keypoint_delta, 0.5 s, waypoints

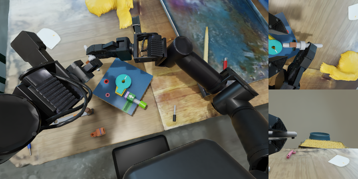R -170 498 318, -98 18 1, 18 98 7, 14. L -145 456 226, 6 80 59, 78 -41 48, 50. Camera 709, 0 95 32, 100 0 0

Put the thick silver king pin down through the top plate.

R500500500503513501498486499 L508530514488511488517494507
